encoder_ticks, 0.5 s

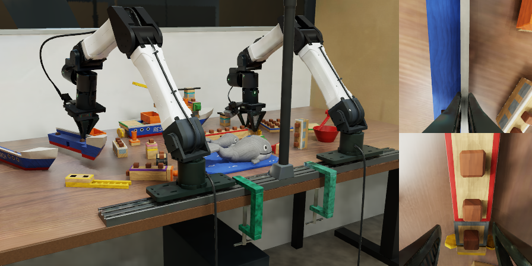R joints 6 130 100 -63 0 -83, 418 -203 35, -5 -1 -100, 100 0 -5, 54. L joints 15 127 102 -53 0 0, 458 381 72, 21 6 -98, 27 -96 0, 7. Camera -784 651 379, 86 -46 -24, -47 -88 0
2115,3532,3190,1336,2048,1098,54,2215,3488,3208,1446,2050,2044,7

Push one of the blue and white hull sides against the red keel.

2112,3508,3263,1261,2050,1102,54,2172,3429,3336,1330,2057,2089,0
